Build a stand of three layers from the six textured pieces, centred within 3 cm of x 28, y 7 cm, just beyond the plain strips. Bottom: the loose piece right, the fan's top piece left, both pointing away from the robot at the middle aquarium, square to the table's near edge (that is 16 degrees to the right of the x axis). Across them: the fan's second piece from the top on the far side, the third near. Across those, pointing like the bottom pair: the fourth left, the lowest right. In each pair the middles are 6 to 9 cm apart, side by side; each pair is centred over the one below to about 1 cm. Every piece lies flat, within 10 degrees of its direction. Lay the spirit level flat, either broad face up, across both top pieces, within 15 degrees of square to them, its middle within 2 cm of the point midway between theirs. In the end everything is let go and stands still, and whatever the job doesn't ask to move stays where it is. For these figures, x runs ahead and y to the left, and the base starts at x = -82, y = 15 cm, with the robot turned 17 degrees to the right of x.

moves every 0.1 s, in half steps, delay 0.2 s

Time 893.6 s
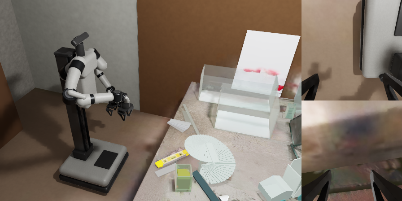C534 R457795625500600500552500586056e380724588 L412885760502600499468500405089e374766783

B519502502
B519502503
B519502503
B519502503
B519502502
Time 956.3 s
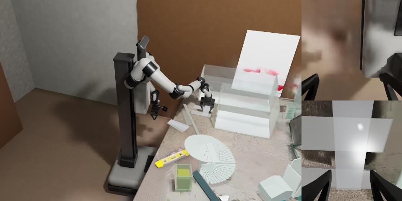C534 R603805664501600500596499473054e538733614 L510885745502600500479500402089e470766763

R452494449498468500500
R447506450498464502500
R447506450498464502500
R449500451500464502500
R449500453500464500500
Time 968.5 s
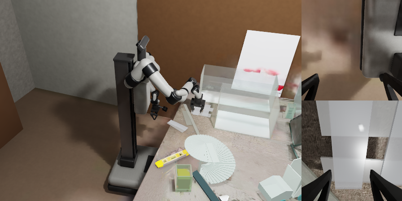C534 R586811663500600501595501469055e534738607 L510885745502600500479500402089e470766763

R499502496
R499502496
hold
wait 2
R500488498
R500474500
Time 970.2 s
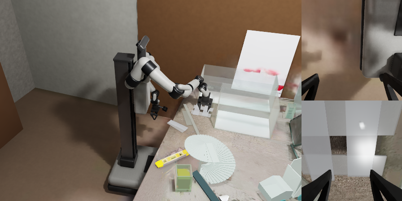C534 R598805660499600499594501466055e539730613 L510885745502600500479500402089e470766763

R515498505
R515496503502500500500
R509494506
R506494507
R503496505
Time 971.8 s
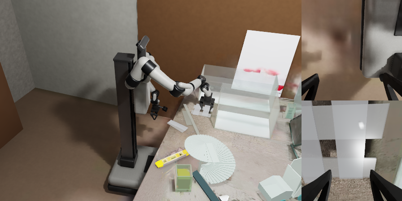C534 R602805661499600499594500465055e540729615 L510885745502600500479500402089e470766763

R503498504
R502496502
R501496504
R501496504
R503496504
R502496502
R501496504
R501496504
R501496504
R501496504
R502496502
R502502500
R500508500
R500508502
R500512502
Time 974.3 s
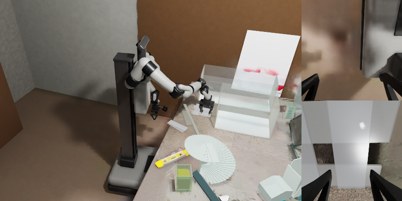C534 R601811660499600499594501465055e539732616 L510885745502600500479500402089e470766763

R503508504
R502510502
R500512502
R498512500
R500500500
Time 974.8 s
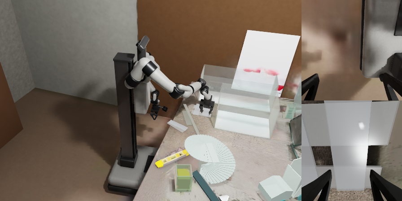C534 R602812660499600499594500465055e539733616 L510885745502600500479500402089e470766763

hold
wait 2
R500502502500500500460
R500502502500500500460
R500502500500500500460
R500502500500500500460
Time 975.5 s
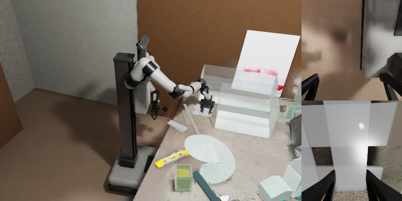C534 R603812661500600500594500465042e540733617 L510885745502600500479500402089e470766763

R500504498500500500460
hold
R498496500
R498488500
R500490500
R502494500
R500496498
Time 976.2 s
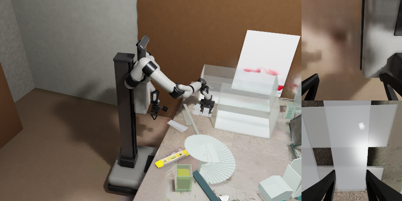C534 R603811661500600500594500466042e540733616 L510885745502600500479500402089e470766763

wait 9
R497500495
R496500489500504500490
R498500488
R499500488
R499500488
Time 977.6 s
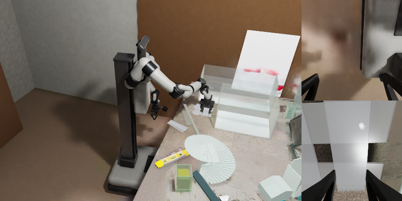C534 R602811659499600499594500465042e539732615 L510885745502600500479500402089e470766763

R500500490500502500490
R500502490
R500504492500504500490
R501502494500504498514
R504500497502502498514
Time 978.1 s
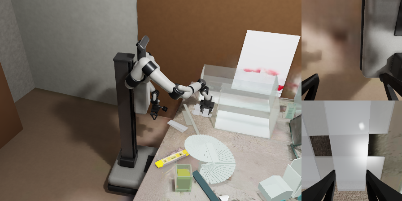C534 R601811657499600499593501464042e539732614 L510885745502600500479500402089e470766763

R502500500502500500513
R502502502502500500505
hold
hold
hold
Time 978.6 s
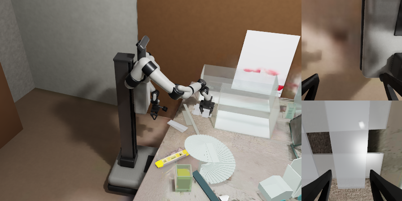C534 R601811656499600499593500463054e538732613 L510885745502600500479500402089e470766763

hold
hold
R502498502
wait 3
R502484500
R502468500
R487450488500492500500
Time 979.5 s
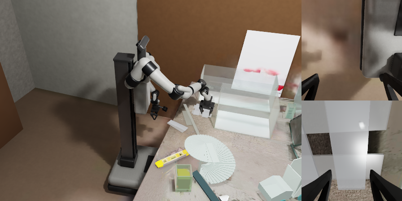C534 R601811657499600500593501463054e538731612 L510885745502600500479500402089e470766763

R475442477498486498500
R460466457496476501500
R451492451496468503500
R449502449498466502500
R449504451498466500500
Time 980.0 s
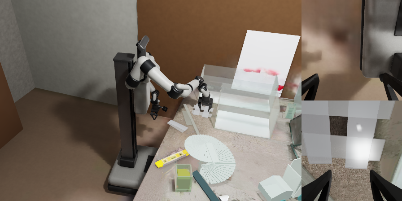C534 R596802653501600500597499476054e535725604 L510885745502600500479500402089e470766763

R453500453498464500500
R453500453496464501500
R457498450496466499500
R455498452498464498500
R455500452498464498500
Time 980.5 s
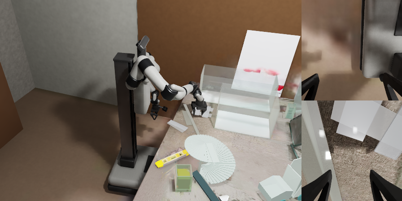C534 R583803644499600501600501509054e525718590 L510885745502600500479500402089e470766763

R455500450496464499500
R455498452497464496500
R458498454497464496500
R457498452498464498500
R456498454498464498500
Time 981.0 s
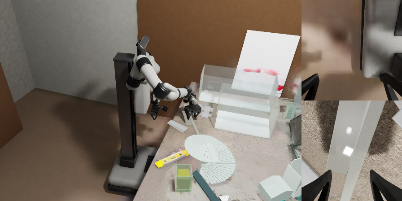C534 R569804633499600501590501544054e512709581 L510885745502600500479500402089e470766763

R458498458497468496500
R464500463498472498500
R473498471498478498500
R481498475498482498500
R481498479498484498500
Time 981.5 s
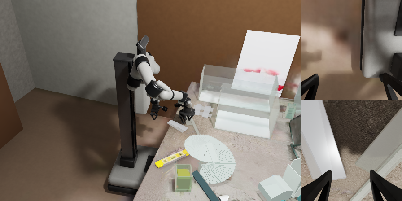C534 R560805625499600501575500566054e502704577 L510885745502600500479500402089e470766763

R484500483498486498500
R487498484498488498500
R487498486498490498500
R492498489498492498500
R492500489498492498500
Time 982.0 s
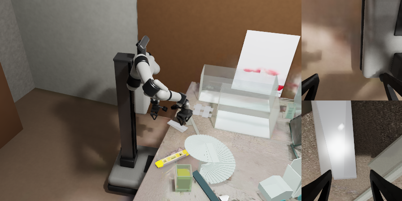C534 R556805621499600501567500574054e499701576 L510885745502600500479500402089e470766763

R490500490498490498500
R489500488498492500500
R496498493
R501498494
R501498496
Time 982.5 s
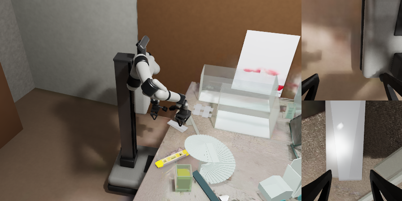C534 R554805621499600501563500578054e497701576 L510885745502600500479500402089e470766763

R501498496
R501498496
R501498496
R499498496
hold
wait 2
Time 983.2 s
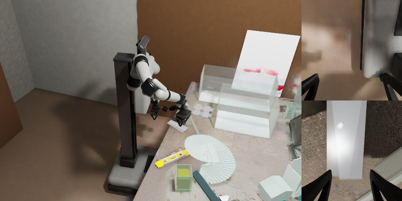C534 R554805620499600500563500578054e497700576 L510885745502600500479500402089e470766763

hold
R502504498
R504510497500500498500
R504510499
R502514500
R502516502
R502514502
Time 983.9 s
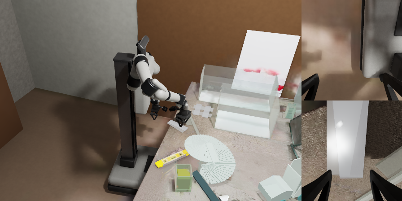C534 R554805619501600500562500578054e497701576 L510885745502600500479500402089e470766763

R502514500500500498500
R504516499
R502514498
R500512498
R500512500
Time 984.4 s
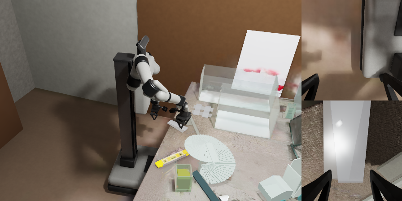C534 R555808619502600500562499579054e499702576 L510885745502600500479500402089e470766763

R498514498
R498514498
R500512498
R500510500
R500508498
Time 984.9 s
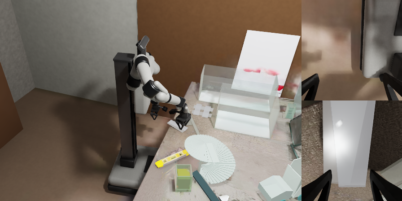C534 R555811618502600500562499579054e499703576 L510885745502600500479500402089e470766763

R500510498
R500510498
R500500500
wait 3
R498502498500500500493
R495502495500500500493
R494502493500500500488
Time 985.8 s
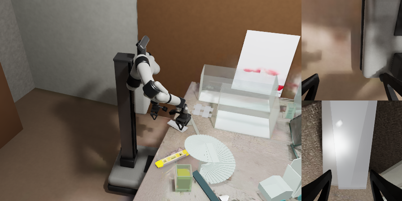C534 R555812618502600500561499579054e500704576 L510885745502600500479500402089e470766763

R493502495500500500492
R495502497500500500460
R493502497500498500460
R493496497500498502460
R495490497500500502460
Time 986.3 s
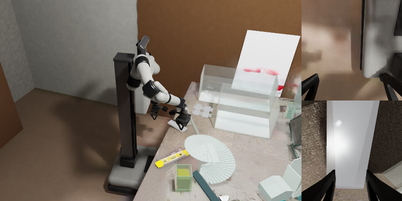C534 R555812618502600500562499579043e499703575 L510885745502600500479500402089e470766763

R496472499500500502460
R498458500
R500452502
R500456500
R502472500
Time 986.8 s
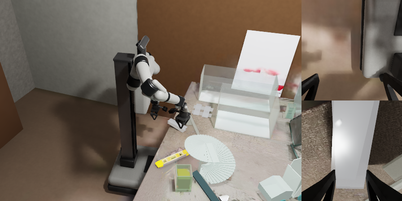C534 R553806617502600500562499579043e496701575 L510885745502600500479500402089e470766763

R504484501
R501494504
R499494504
R501494504
R500494502
R500494502
R500494502
R500494502
R500494502
R500494502
R502494502
R502496502
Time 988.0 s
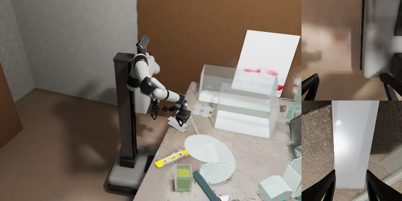C534 R553803617502600500562499579043e495698575 L510885745502600500479500402089e470766763

hold
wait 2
R511498512500498500490
R523498524500496500490
R542498542500494500490
R549500549500492500490
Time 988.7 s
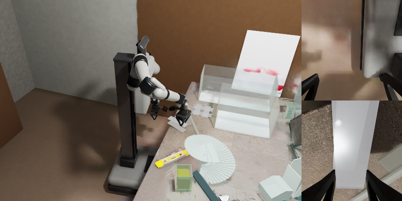C534 R555802618502600500561499579043e496699576 L510885745502600500479500402089e470766763

R543504548500492500490
R541504549500494502490
R545504550500494502490
R553502556500492500490
R530504537500494500490
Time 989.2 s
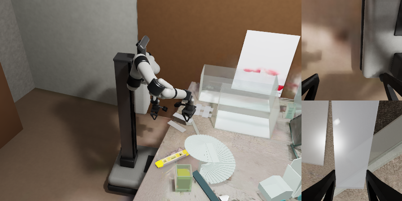C534 R568801630502600499555499584043e508703580 L510885745502600500479500402089e470766763

R528504537500494502490
R539504541500494502490
R553502556502492502490
R526502544502492502490
R525506540500494502490
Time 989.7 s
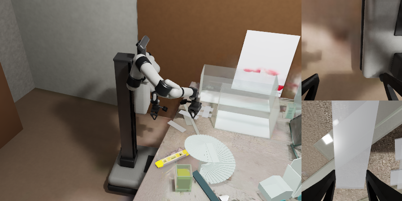C534 R579801640502600499550500586043e519709586 L510885745502600500479500402089e470766763

R538504543500492502490
R551502557500490502490
R529500541500492500490
R527504539500494500490
R538506543500492502490e533532538
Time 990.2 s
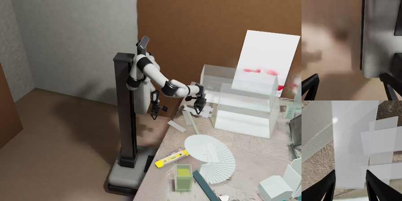C534 R587801650501600499545500589043e527713593 L510885745502600500479500402089e470766763

R553502556500492500490e540538553
R528502543502494500490
R525506540500492500490
R541506540498492500490
R554502554500492500490
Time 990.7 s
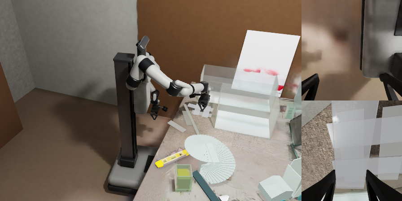C534 R597801660500600500540500592043e535719604 L510885745502600500479500402089e470766763

R526500546502492500490
R523510540500492500490
R532516534498492500490
R532518536
R521512541500494502490
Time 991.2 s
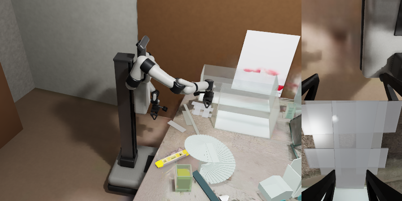C534 R608802668501600499535501594043e541723616 L510885745502600500479500402089e470766763

R510508527500494502490
R503516514
R501524506500496500490
R502526502
R500520508
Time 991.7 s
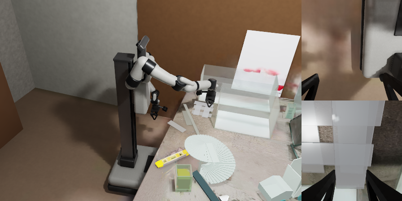C534 R611805673500600498531502595043e544725627 L510885745502600500479500402089e470766763

R500516510
R501516506
R500518502
R498518502
R497512505502498500514
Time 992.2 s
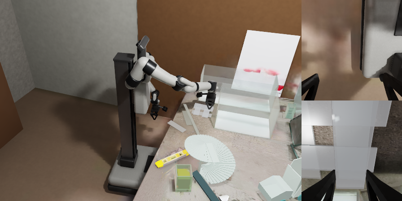C534 R612809673500600499531501595043e544727629 L510885745502600500479500402089e470766763

R499506504502498500514
R500502502500498500513
hold
R498504502
R498504500
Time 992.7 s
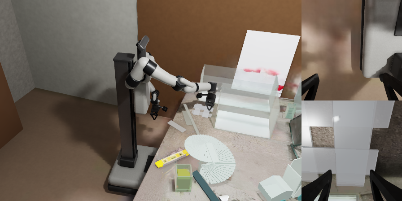C534 R612810674500600499530501595054e544727630 L510885745502600500479500402089e470766763

R498504500
hold
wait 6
R500484500
R500470500
R482452483500504500500
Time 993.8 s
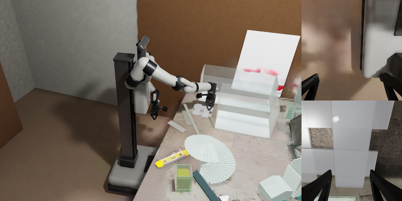C534 R611810675500600500529500596054e543726628 L510885745502600500479500402089e470766763

R467442458498510498500
R454466436496514501500
R456490425496518501500
R451502433498516500500
R447502442498514500500
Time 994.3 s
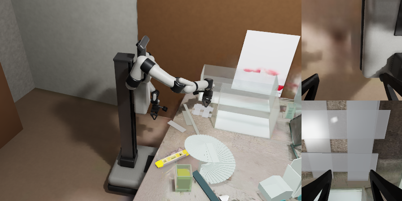C534 R602801668500600500536500593054e539721613 L510885745502600500480500402089e470766763

R452496445500516500500
R452496447500514500500
R451498443500514500500
R447498444500516500500
R450496445500516500500
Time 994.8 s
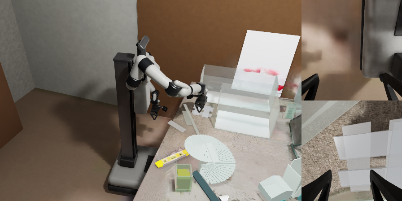C534 R588803656500600500545500589054e530716597 L510885745502600500479500402089e470766763

R450500445498516500500
R448498446498516500500
R449498449500514500500
R450498447500514500500
R447498444500516500500
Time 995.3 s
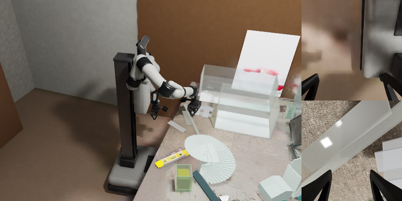C534 R574804644500600500555500584054e519711586 L510885745502600500479500402089e470766763

R448498446500516500500e446480464
R450498447498516500500e444482469
R450500445498516498500
R447506450500514500500
R470500465500508500500
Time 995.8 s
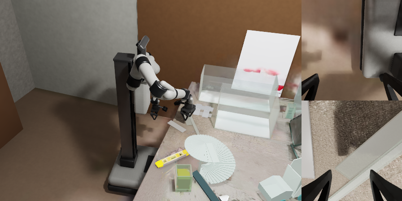C534 R560805633500600500564500576054e507706579 L510885745502600500479500402089e470766763

R484494471498508498500
R478494474498506498500
R472498473500508498500
R480498474498508498500
R486496481
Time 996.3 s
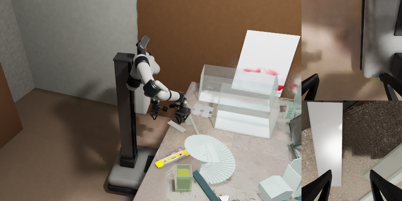C534 R552806626499600501569500572054e499703576 L510885745502600500479500402089e470766763

R490496484500504498500
R494496489
R494496489
R492496489498502500500
R489496488
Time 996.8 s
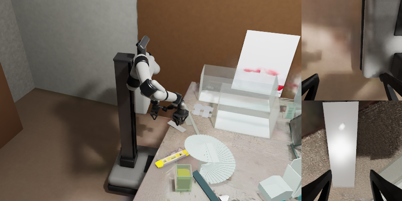C534 R549806623500600500571500570054e495701575 L510885745502600500479500402089e470766763

R489496488500504500500
R494496491
R498496492
R500496498
R500496498
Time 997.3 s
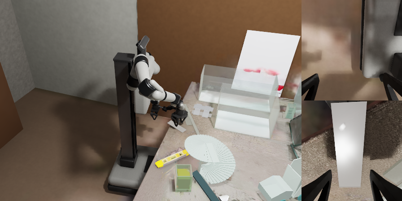C534 R548806621500600500573500569054e493700574 L510885745502600500479500402089e470766763

R500496498
R498496498
R500496498
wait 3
R502502498
R502508498
R502510498
R501514494498500498500
R499516496
R499514496
R501514496
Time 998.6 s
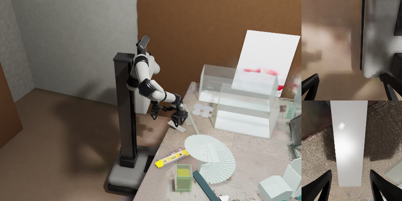C534 R548807620501600500572499569054e494701574 L510885745502600500479500402089e470766763

R501516496
R502518498
R500516498
R500514500
R500512498
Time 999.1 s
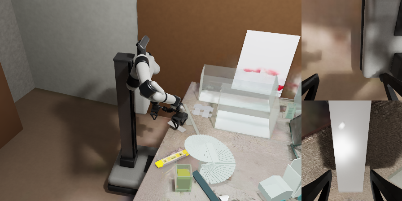C534 R548810620501600500573499569054e495703574 L510885745502600500479500402089e470766763

R500510498
R500510498
R500510498
R498510498
R500500500
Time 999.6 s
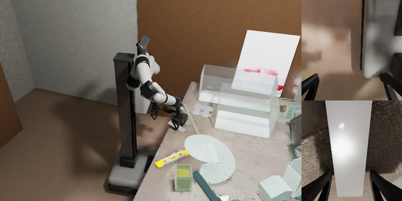C534 R549812620501600500573499569054e496704574 L510885745502600500479500402089e470766763

hold
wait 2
R500502500500500500460
R500502500500500500460
R500502500500500500460
R500502500500500500460
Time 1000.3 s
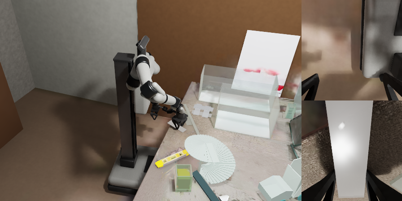C534 R549812620501600500573499569042e496704574 L510885745502600500479500402089e470766763

R500502500500500500460
hold
R500496498
R500488500
R500470500
R498456500
R500450498
R500454498
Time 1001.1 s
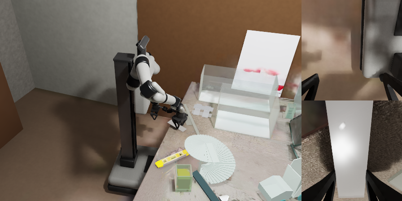C534 R549809620502600500572499569042e495703574 L510885745502600500479500402089e470766763

R502470500
R502484500
R500492500
R498492500
R500492500
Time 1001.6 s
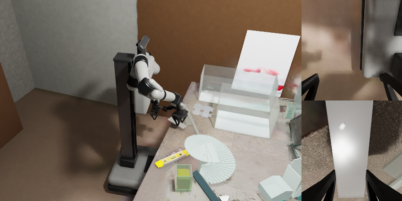C534 R549804620502600500572499569042e492699574 L510885745502600500479500402089e470766763

R500492500
R500492502
R500492502
R500492500
R500492500
R500492502
R500492502
R500492502
R500492502
R500492502
R500494502
R500496500
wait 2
R514496509500496500490
R527496521500494502490
R547498537500490500490
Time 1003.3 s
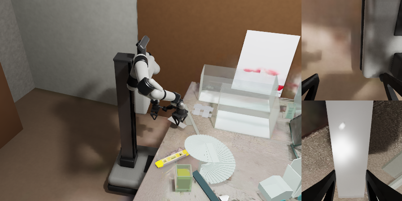C534 R549803620501600500572499569042e493699575 L510885745502600500479500402089e470766763

R553500546500486502490
R550502551500486502490
R551502548500486502490
R551504548500486502490
R555502550500486502490
